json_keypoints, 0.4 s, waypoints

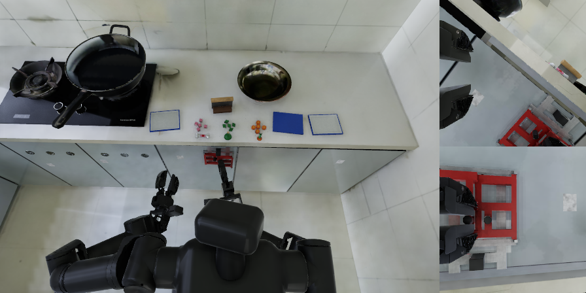R 481 37 -162, 96 28 0, 0 0 100, 14. L 395 275 -111, 99 -9 -5, -10 -63 -77, 36. Camera -13 26 961, 47 1 -88, 3 -100 0
{"right": {"points": [365.6, 3.1, -161.8, 480.8, 36.7, -179.0, 480.8, 36.7, -144.9]}, "left": {"points": [275.4, 286.3, -104.3, 391.9, 257.2, -132.2, 397.5, 292.9, -89.0]}}

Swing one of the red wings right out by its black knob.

{"right": {"points": [365.4, -5.4, -161.9, 478.7, 33.9, -171.9, 478.7, 33.9, -151.9]}, "left": {"points": [275.3, 286.3, -104.3, 391.8, 257.4, -132.0, 397.4, 292.7, -89.4]}}
